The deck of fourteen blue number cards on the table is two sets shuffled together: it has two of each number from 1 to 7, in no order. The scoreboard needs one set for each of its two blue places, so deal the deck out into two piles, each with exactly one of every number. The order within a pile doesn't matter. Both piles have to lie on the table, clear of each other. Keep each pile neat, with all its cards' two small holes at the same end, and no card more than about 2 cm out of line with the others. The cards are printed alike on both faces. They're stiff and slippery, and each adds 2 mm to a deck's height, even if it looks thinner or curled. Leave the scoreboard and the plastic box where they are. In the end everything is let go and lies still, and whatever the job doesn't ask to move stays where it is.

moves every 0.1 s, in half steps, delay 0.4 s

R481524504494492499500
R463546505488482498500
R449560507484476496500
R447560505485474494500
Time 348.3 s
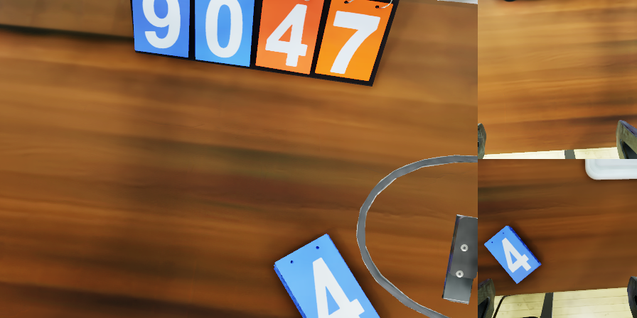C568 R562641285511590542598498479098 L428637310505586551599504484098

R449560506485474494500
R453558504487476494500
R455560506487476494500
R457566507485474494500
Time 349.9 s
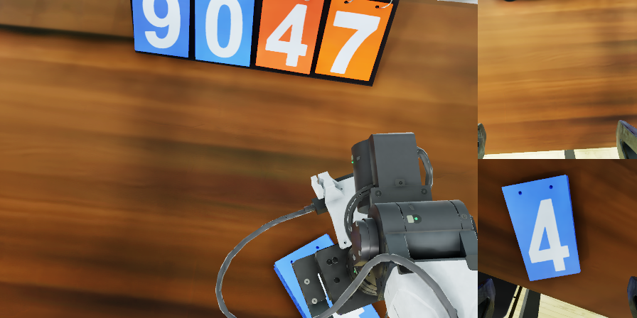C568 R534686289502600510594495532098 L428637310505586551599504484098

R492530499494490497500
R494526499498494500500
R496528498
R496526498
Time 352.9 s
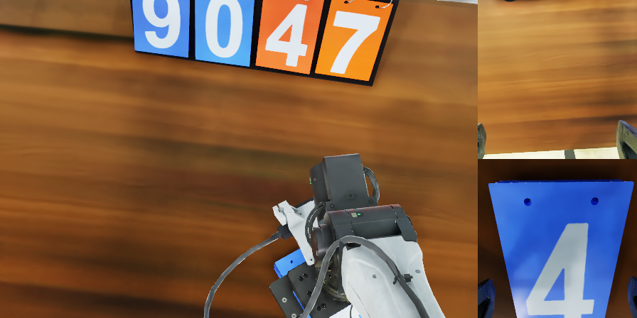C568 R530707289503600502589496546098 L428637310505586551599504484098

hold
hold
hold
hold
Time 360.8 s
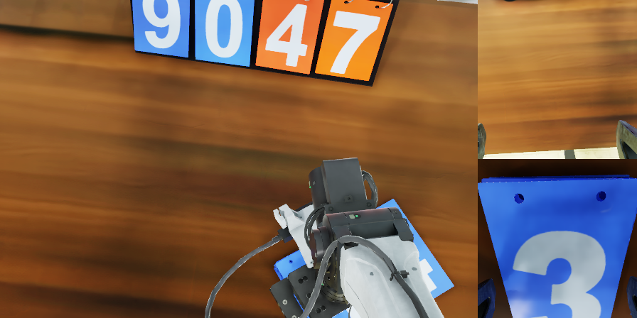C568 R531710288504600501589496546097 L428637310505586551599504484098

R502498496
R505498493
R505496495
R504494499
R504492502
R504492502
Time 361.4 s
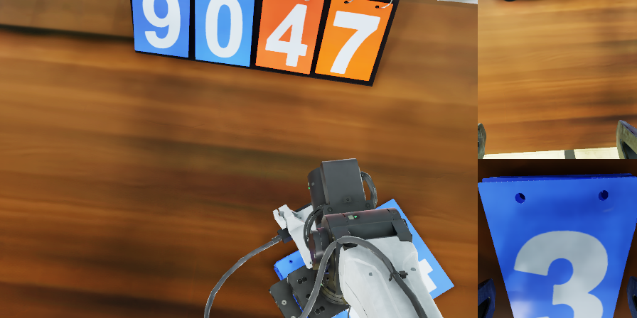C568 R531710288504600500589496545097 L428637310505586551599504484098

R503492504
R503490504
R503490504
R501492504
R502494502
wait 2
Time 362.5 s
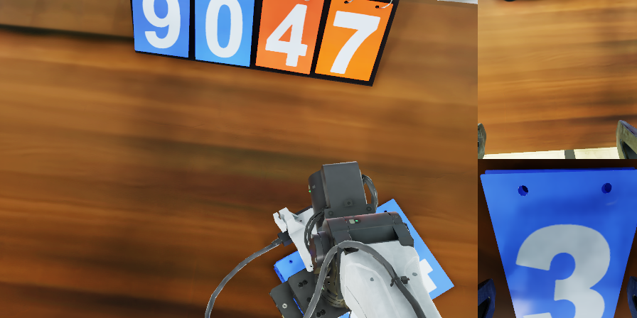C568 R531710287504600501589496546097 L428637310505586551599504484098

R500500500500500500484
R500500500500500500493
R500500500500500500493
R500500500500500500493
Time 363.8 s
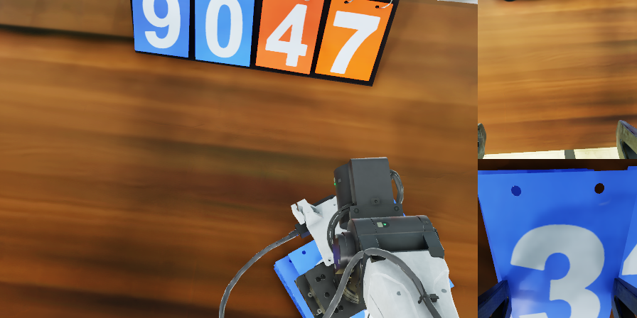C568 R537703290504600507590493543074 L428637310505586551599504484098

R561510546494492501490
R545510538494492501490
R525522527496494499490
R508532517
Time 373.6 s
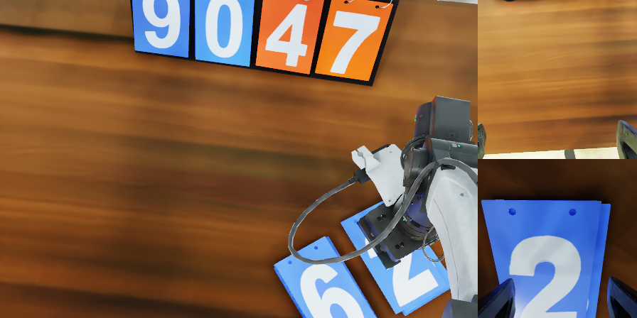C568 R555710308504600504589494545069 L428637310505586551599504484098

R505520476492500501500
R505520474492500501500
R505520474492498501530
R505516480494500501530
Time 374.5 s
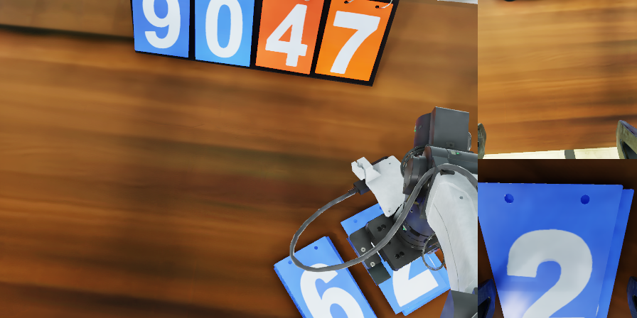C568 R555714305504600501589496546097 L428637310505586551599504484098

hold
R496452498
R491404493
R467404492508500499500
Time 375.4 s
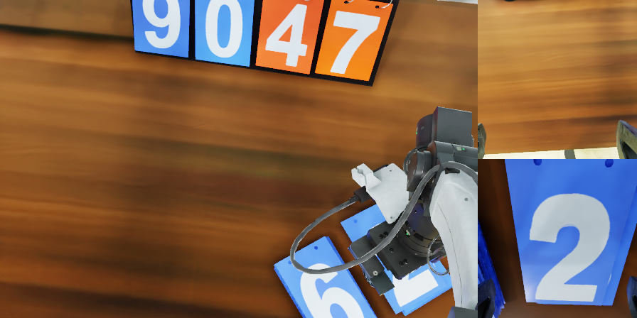C568 R553707300503600496588499547097 L428637310505586551599504484098

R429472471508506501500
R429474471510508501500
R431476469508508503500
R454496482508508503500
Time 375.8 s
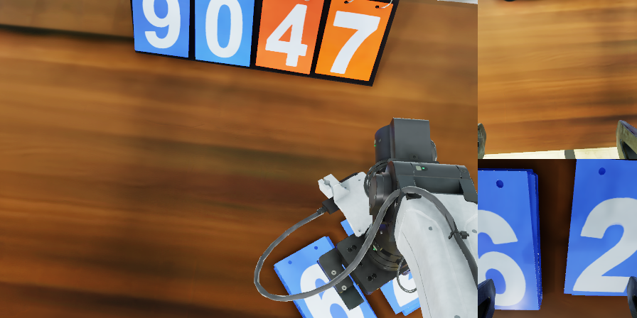C568 R543704294504600497587498549097 L428637310505586551599504484098

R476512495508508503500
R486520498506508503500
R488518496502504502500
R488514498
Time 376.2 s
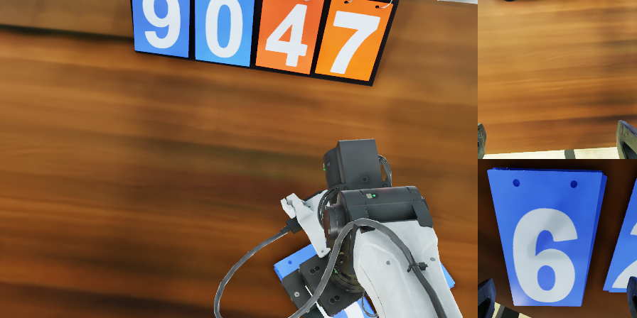C568 R533703289505600498587496549097 L428637310505586551599504484098

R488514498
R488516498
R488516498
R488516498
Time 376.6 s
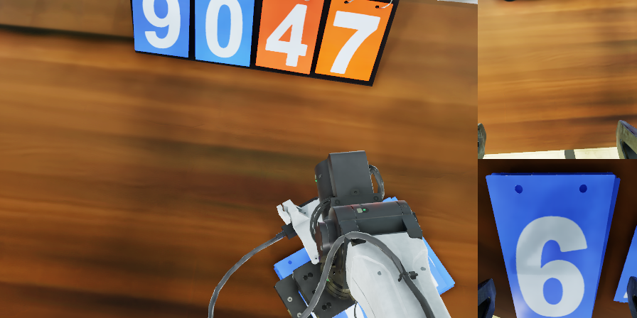C568 R532706289505600501588495547097 L428637310505586551599504484098

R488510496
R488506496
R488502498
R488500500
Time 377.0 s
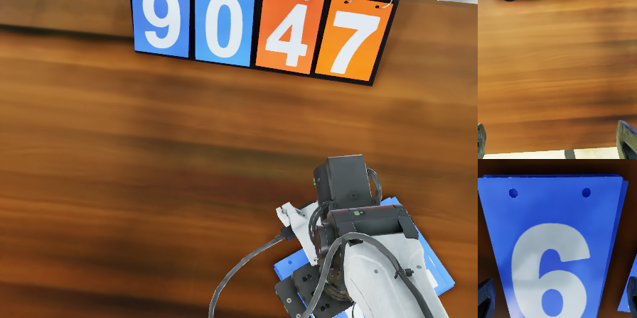C568 R532709289505600501588495547097 L428637310505586551599504484098

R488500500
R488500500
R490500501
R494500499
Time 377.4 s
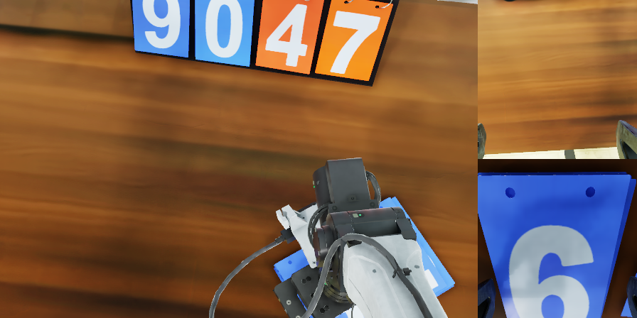C568 R532711289505600501588495547097 L428637310505586551599504484098

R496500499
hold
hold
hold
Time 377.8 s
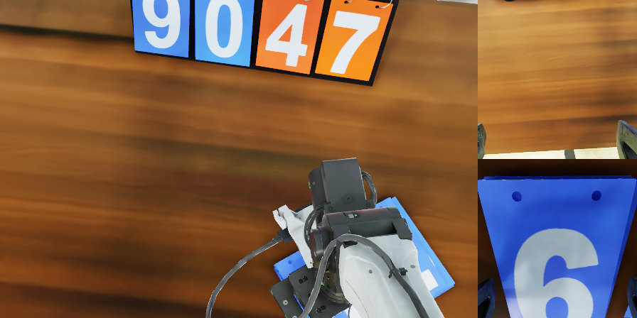C568 R531711289505600501588496547097 L428637310505586551599504484098

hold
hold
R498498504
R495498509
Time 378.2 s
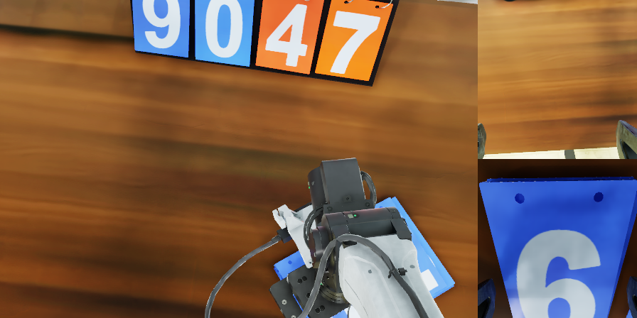C568 R531711289504600501589496546097 L428637310505586551599504484098

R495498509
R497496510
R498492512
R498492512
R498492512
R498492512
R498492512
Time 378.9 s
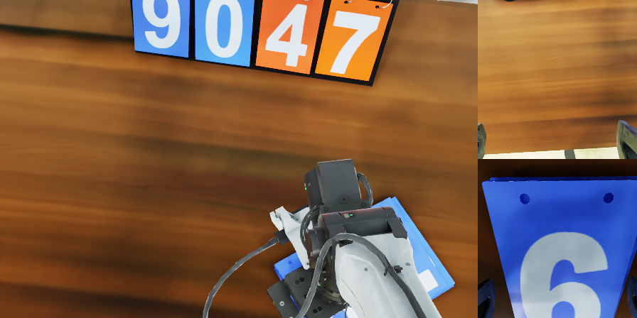C568 R530712288504600499588497547097 L428637310505586551599504484098

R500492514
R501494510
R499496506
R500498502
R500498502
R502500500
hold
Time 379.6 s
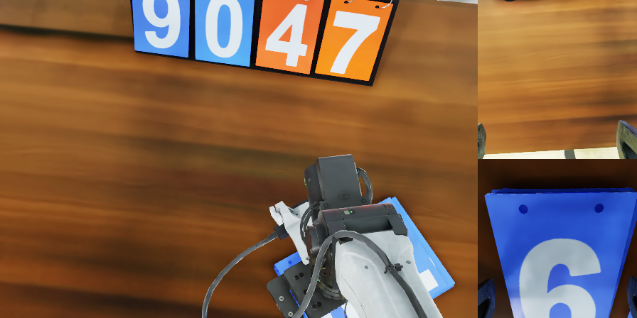C568 R530711290504600501589496546097 L428637310505586551599504484098

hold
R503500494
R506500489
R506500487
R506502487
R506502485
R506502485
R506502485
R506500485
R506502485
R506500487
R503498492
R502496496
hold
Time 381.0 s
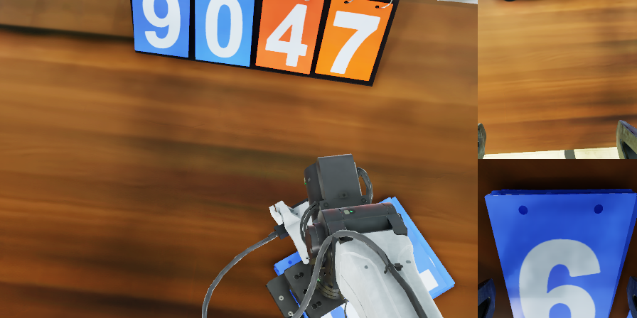C568 R530711290504600501589496546097 L428637310505586551599504484098

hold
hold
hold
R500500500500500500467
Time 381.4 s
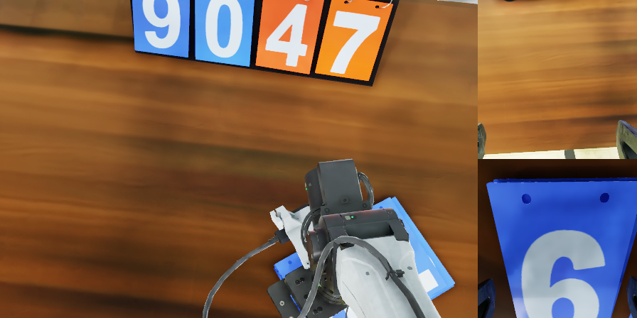C568 R530711288504600501589496546097 L428637310505586551599504484098

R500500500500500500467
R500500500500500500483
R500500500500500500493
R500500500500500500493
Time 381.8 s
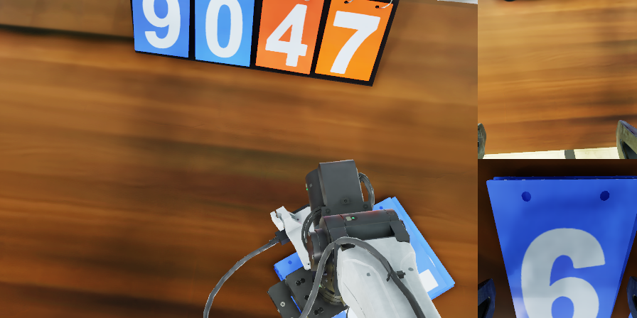C568 R530711288504600501588496547089 L428637310505586551599504484098

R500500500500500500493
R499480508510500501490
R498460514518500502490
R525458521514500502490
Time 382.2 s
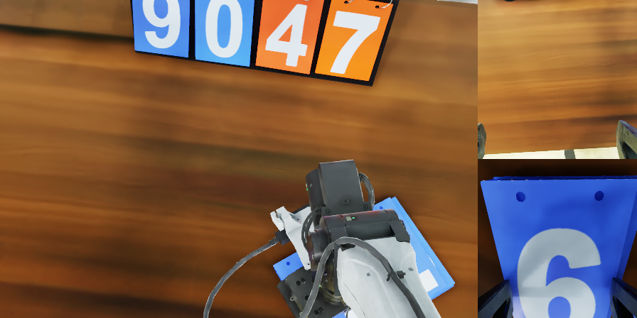C568 R530711288504600501588496547072 L428637310505586551599504484098

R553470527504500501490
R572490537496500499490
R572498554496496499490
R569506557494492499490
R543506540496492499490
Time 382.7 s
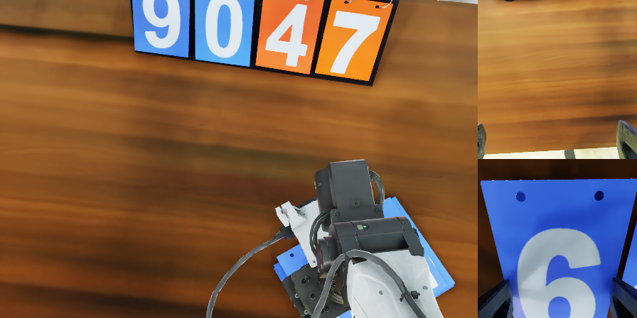C568 R533706289503600507589494545072 L428637310505586551599504484098

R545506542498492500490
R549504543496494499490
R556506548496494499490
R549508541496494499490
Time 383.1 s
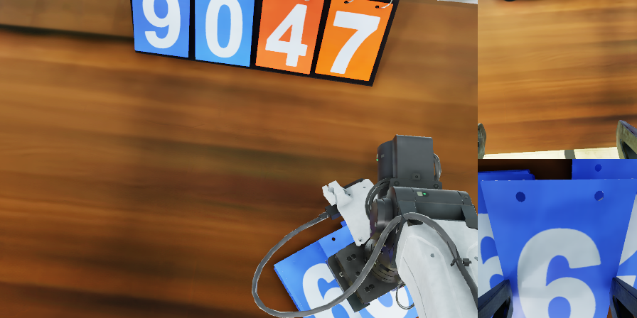C568 R545705295504600504590495543072 L428637310505586551599504484098

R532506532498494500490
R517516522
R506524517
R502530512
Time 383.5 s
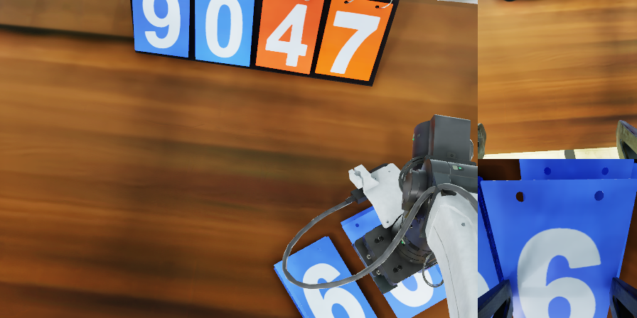C568 R553706300504600502589496545072 L428637310505586551599504484098

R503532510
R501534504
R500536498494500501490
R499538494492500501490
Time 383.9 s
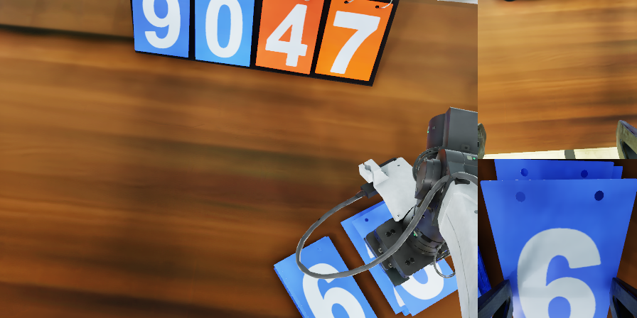C568 R556707302504600502589496546072 L428637310505586551599504484098

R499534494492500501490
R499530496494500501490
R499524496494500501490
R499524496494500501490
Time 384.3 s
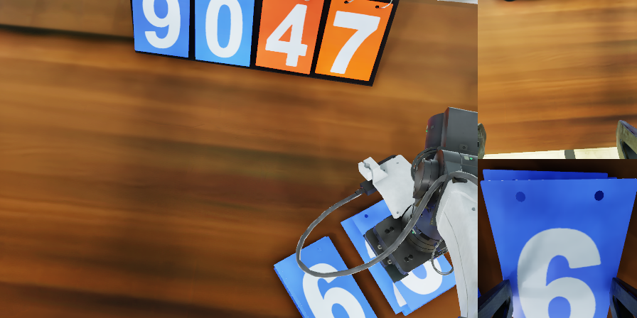C568 R556709304504600504588495547072 L428637310505586551599504484098

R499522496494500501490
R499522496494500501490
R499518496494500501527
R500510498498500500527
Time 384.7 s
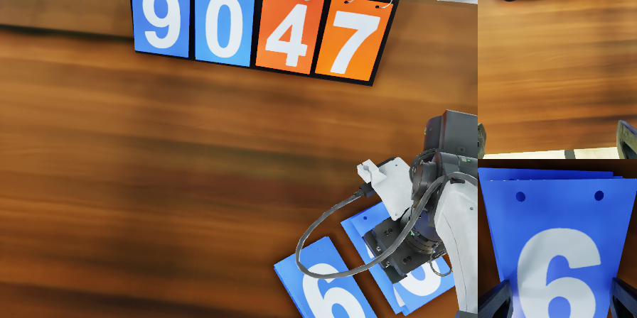C568 R556710303504600503588495547072 L428637310505586551599504484098

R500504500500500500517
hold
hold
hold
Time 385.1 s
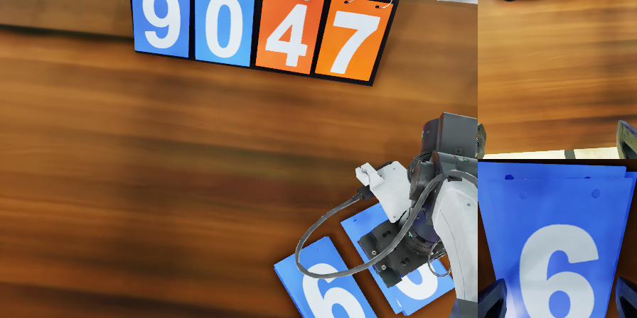C568 R556713303503600501588497547081 L428637310505586551599504484098

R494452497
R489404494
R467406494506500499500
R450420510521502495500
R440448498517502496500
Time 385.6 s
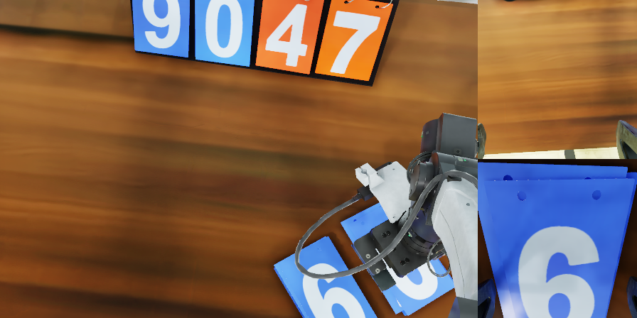C568 R556713302503600500588498547097 L428637310505586551599504484098

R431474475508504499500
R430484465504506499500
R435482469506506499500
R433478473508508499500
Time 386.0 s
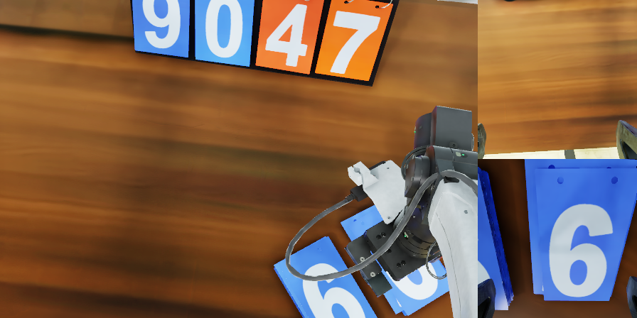C568 R551704299503600499588498548097 L428637310505586551599504484098

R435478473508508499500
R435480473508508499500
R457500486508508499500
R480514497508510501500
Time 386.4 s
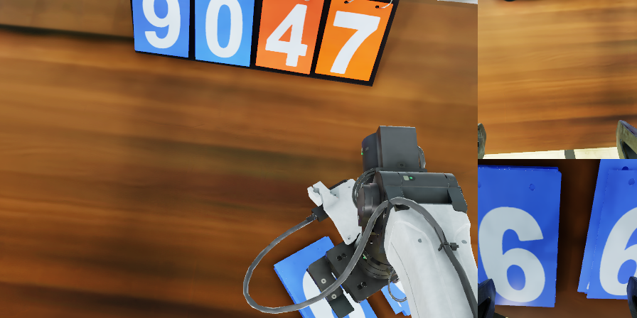C568 R540703292503600497587498549097 L428637310505586551599504484098

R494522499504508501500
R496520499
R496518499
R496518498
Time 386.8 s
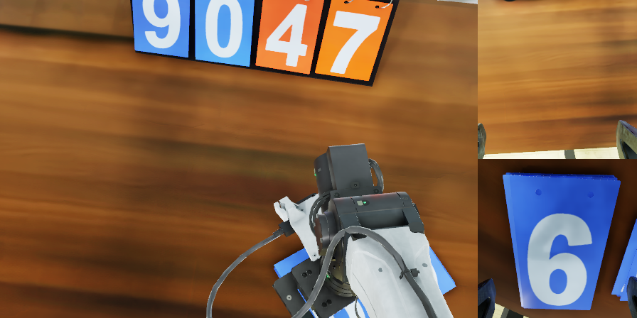C568 R531704289504600500587497549097 L428637310505586551599504484098

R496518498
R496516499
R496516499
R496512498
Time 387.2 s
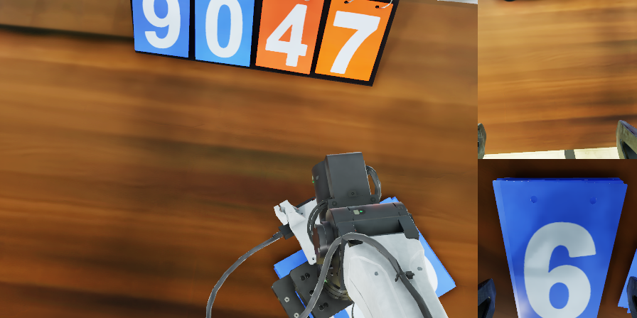C568 R531707289504600501588496547097 L428637310505586551599504484098

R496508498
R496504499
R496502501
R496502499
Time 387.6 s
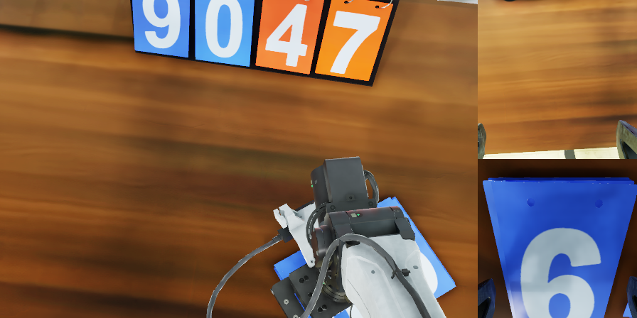C568 R531710289504600501588496547097 L428637310505586551599504484098

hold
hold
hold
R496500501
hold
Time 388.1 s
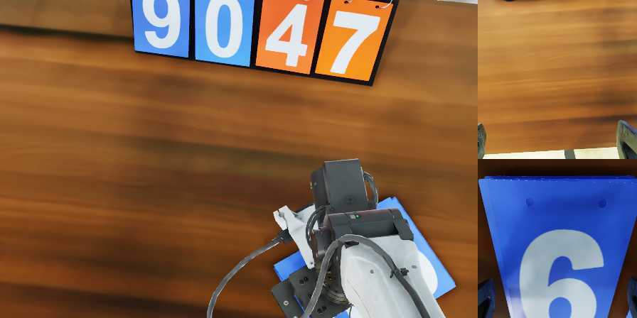C568 R531711289504600501588496547097 L428637310505586551599504484098

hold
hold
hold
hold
